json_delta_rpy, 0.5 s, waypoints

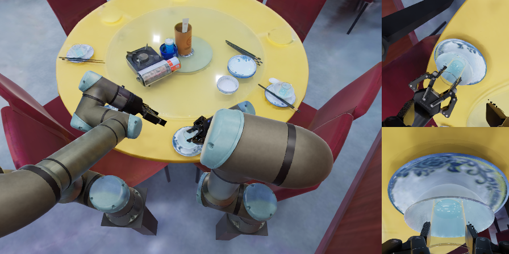R 317 -2 71, -2 71 -70, -100 -3 1, 45. L 314 116 209, 2 -71 -70, 75 48 -46, 87. Camera -181 -21 979, 52 2 -86, 5 -100 1

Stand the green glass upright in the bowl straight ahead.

{"right": {"position": {"x": 0.2, "y": -0.3, "z": -0.7}, "rotation": {"roll": 0.3, "pitch": -0.4, "yaw": 0.0}, "grip": 0.79}, "left": {"position": {"x": -0.2, "y": 0.2, "z": 0.1}, "grip": 1.00}}
